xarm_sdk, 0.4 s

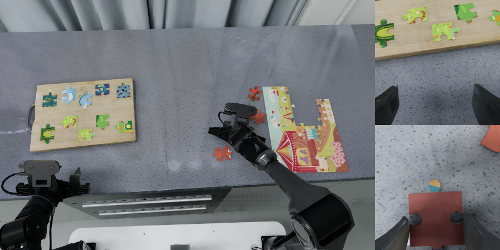R 349 -184 13, 46 -8 -88, -22 -97 -3, 44. L 207 306 105, 72 0 -69, -3 -100 -3, 69. Camera -1 4 859, 41 -4 -91, -3 -100 3
right.set_servo_cartesian([349.1, -183.9, 13.5, -178.4, -27.9, -13.7])
right.set_gripper_position(360)
left.set_servo_cartesian([206.7, 306.3, 104.6, -177.6, -46.2, -3.3])
left.set_gripper_position(563)

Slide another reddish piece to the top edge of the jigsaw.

right.set_servo_cartesian([332.4, -259.5, -0.1, -181.4, -22.6, -23.0])
right.set_gripper_position(328)
left.set_servo_cartesian([211.6, 308.4, 91.4, -179.3, -42.4, -1.7])
left.set_gripper_position(573)
